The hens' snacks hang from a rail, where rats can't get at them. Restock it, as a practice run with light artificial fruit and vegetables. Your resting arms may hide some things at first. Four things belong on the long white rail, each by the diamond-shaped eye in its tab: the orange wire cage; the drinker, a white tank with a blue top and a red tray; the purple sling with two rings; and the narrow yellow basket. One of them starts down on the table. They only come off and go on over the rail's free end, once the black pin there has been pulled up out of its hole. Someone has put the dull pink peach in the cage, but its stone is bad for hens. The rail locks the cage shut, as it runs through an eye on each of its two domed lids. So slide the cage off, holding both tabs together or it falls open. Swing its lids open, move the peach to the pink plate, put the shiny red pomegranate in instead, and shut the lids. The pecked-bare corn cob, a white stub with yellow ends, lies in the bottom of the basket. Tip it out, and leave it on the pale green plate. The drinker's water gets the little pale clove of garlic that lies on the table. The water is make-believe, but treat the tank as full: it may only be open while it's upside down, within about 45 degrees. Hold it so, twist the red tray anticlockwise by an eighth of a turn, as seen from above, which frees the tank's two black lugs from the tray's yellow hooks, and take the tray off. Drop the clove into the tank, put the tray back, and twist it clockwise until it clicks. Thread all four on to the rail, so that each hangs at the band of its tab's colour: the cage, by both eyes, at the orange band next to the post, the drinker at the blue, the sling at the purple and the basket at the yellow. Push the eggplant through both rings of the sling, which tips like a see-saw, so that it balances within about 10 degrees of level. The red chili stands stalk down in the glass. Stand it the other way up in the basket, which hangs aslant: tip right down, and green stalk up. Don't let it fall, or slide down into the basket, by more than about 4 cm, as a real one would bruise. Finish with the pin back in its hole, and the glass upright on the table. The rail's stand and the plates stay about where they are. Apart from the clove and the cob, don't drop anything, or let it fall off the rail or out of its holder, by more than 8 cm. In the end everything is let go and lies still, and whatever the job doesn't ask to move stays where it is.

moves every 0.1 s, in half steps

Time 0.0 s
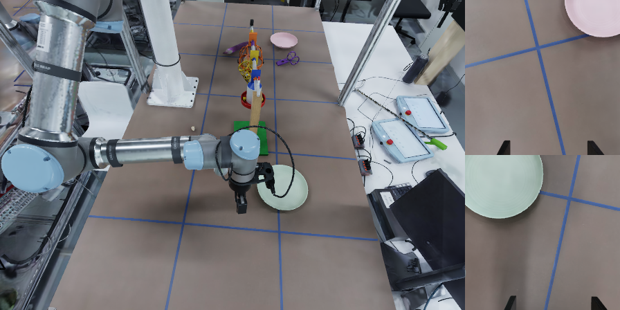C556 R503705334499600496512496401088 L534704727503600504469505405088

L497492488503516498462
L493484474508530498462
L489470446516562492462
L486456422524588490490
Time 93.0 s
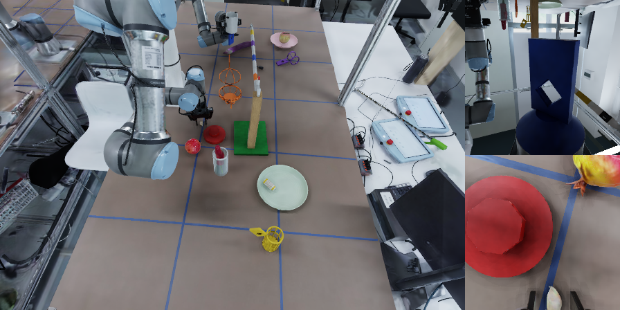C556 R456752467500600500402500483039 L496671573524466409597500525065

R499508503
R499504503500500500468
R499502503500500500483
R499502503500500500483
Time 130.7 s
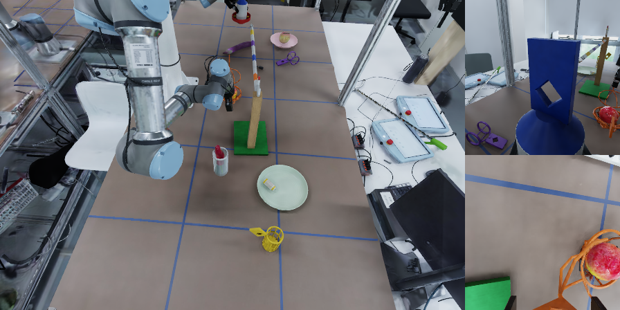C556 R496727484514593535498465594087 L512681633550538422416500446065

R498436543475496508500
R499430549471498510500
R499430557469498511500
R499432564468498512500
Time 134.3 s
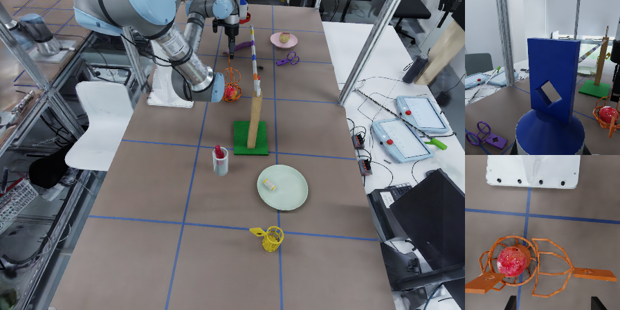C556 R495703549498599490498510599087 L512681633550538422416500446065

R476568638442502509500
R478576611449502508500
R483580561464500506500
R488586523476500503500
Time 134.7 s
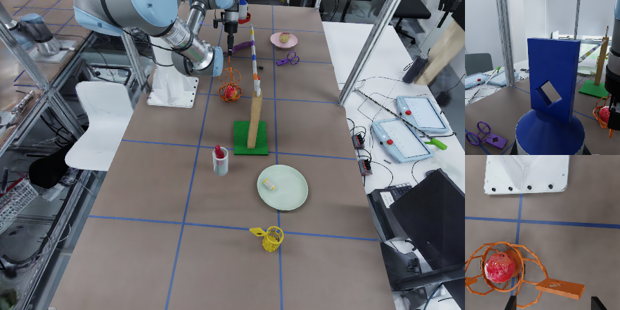C556 R492714566494594466499534594087 L512681633550538422416500446065

R494588494487500501500
R498590478494500501500
R500586472
R500584465
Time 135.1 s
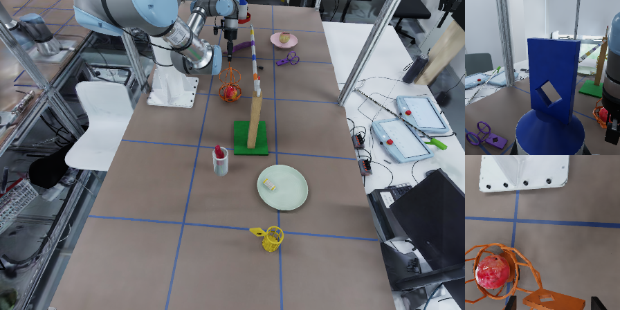C556 R492724565494593463498537593087 L512681633550538422416500446065

R500564472
R499544479
R499514482502500499500
R499488482504500500500
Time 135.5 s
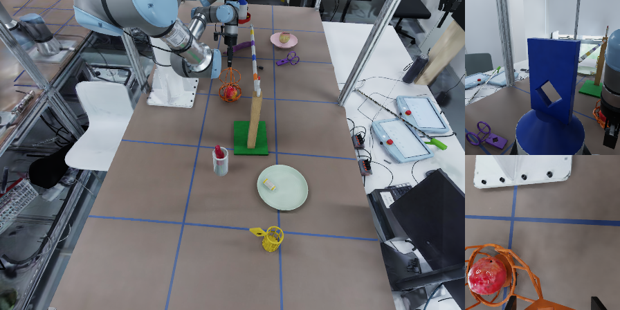C556 R492729562494592462498538593087 L512681633550538422416500446065

R500462472512500500500
R501442462519500500500
R501432448526504501500
R499426440531510500500
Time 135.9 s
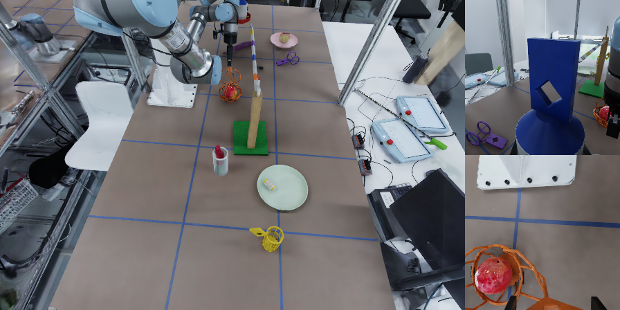C556 R492723559494595469499531595087 L512681633550538422416500446065

R491428431532522499500
R485432425534534498500
R484438419533540496500
R483444414533540496500
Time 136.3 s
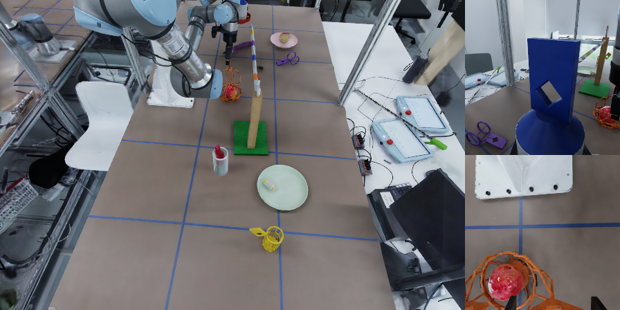C556 R490715550492598484510517598087 L512681633550538422416500446065

R488450411532532495500
R493456406530522496500
R497468402526514496500
R502476398520508498500
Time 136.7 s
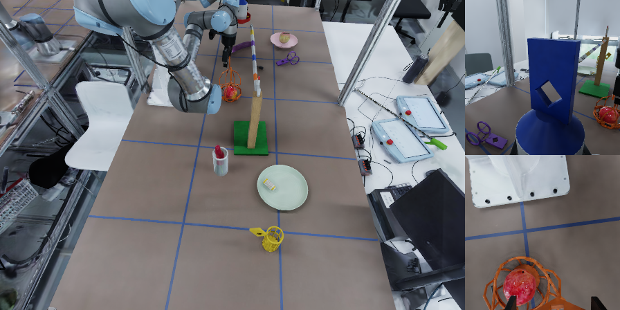C556 R489710540492600497521504598087 L512681633550538422416500446065

R503488396512504497500
R504496395506502499500
R504506395
R504514395
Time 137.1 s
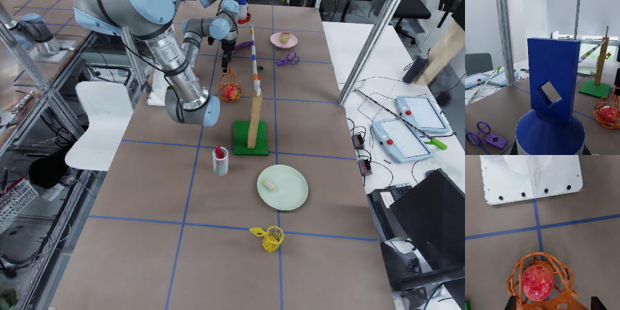C556 R489709529493600501522501597087 L512681633550538422416500446065

R512518423501482495500
R522520452499466491500
R528516481500456488500
R532512502499452487500
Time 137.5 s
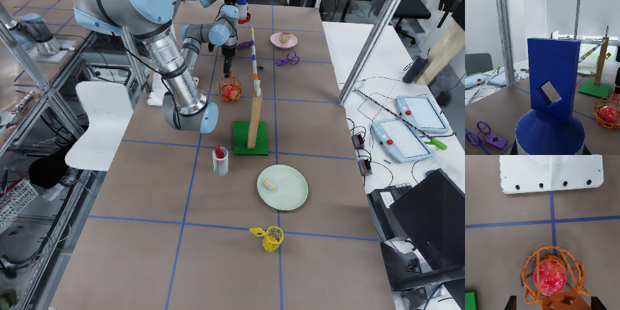C556 R491711521496600501512500599087 L512681633550538422416500446065

R526508508498462489500
R517506509498474492500
R509502506500486496460
R505502504501492497460
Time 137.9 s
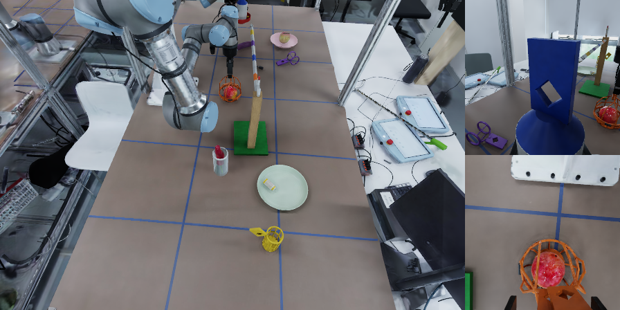C556 R494712522500600500499500600087 L512681633550538422416500446065

R501502502502496499460
hold
R500502500500500500460
R499502498500500500460
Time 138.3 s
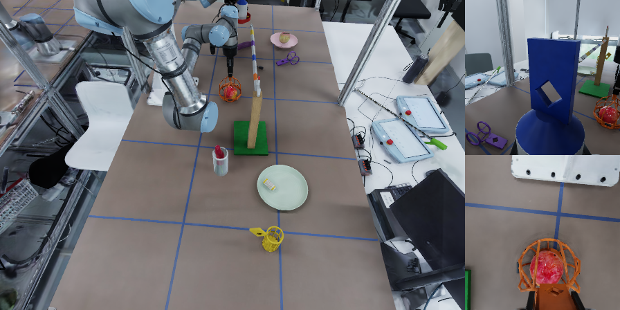C556 R494712522500600500498500600047 L512681633550538422416500446065

R499502498498502501460
R499500498498502501460
R499500498498502501461
R499500498500500500461
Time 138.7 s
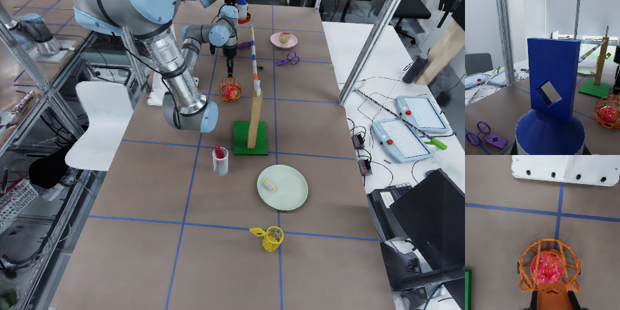C556 R494712522500600500498500600039 L512681633550538422416500446065

R499500498500500500461
hold
R500474500
R500450500
R503406524
R507368550
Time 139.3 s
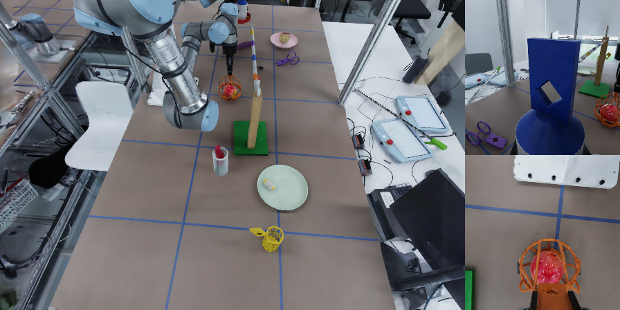C556 R493708522500600500498500600039 L512681633550538422416500446065

R506348587
R505340616
R501354649500472500490
R501372672500446500490
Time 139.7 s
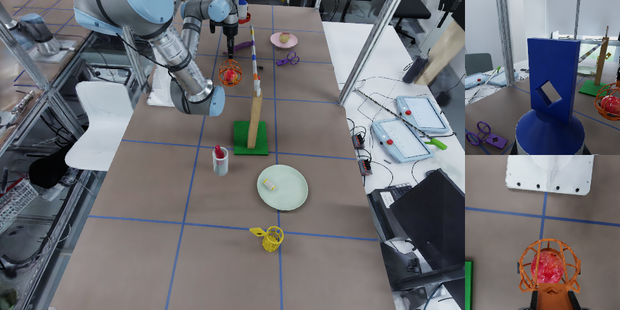C556 R494692533500600500497500600039 L512681633550538422416500446065

R498390690500412500490
R495402701503386501490
R504412708503370501490
R515420711503360501490
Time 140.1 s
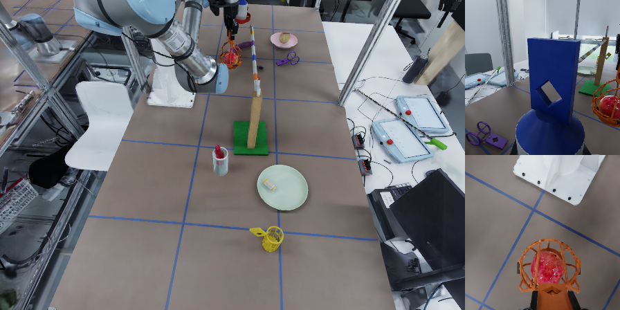C556 R494679559499600500453500589039 L512681633550538422416500446065

R543432707503354501490
R569440704503352498490
R602452684503352498490
R631460666503354498490
